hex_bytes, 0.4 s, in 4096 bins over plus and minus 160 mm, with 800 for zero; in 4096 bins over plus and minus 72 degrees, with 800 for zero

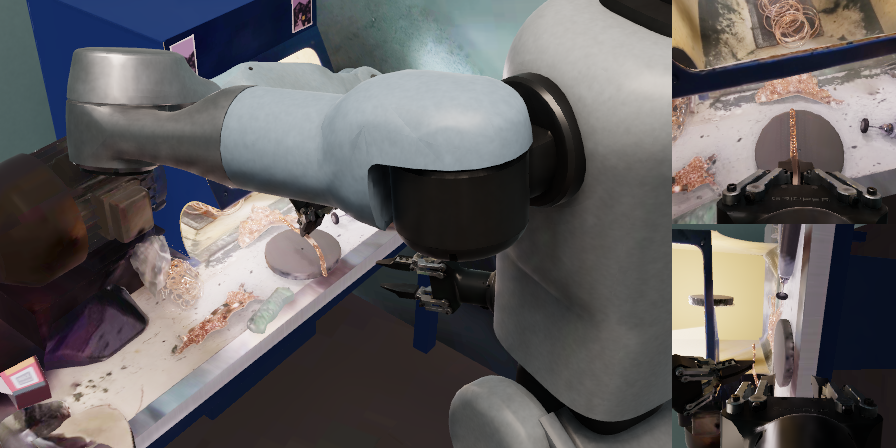R 74 853 1019, -87 21 45, 18 98 -10, 40. L -46 810 1067, -24 91 33, 81 0 59, 7. Camera 877, 0 60 80, 100 0 0

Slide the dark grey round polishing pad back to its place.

82080B74582F81F80A6AB7ED92197F800800800FFF
